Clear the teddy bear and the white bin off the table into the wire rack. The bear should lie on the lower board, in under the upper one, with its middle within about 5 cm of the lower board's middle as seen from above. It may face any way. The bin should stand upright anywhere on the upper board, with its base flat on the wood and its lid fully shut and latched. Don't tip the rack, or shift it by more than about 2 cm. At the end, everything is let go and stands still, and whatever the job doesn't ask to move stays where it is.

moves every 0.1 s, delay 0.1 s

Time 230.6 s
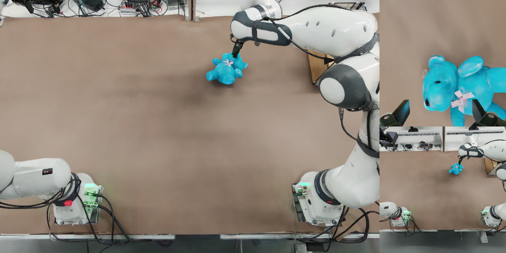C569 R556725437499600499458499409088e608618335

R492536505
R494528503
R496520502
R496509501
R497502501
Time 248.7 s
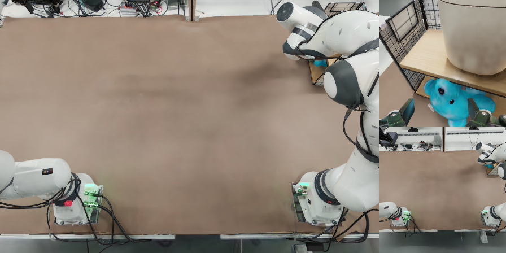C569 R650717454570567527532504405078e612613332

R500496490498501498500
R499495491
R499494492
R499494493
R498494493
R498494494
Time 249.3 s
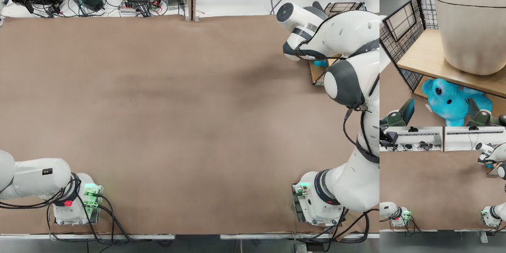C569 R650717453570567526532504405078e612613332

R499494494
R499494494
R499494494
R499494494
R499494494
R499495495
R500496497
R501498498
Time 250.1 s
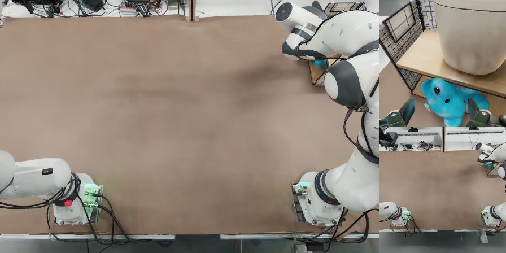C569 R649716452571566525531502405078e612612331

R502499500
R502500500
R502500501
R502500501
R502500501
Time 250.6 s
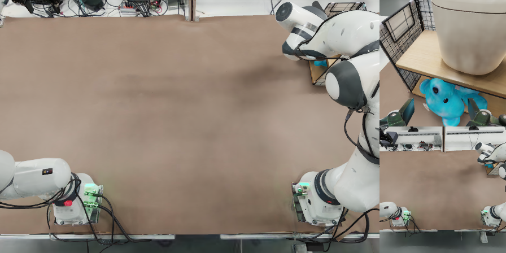C569 R650716451571566525531502405078e612612331

R502500502
R501500502
R501500502
R501500502
R501500502
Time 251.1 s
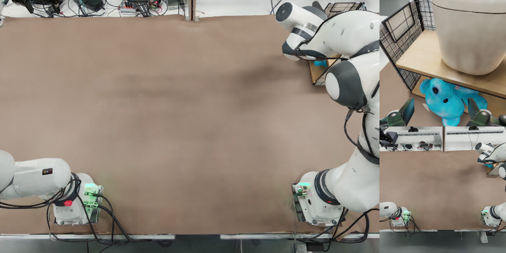C569 R650716451571566525531502405078e612612331

R501500502
R501500502
R501500502
R501500502
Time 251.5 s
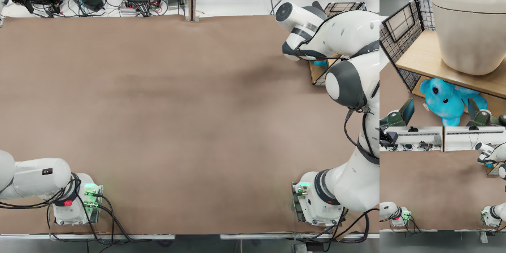C569 R650716451571566525531502405078e612612331

done
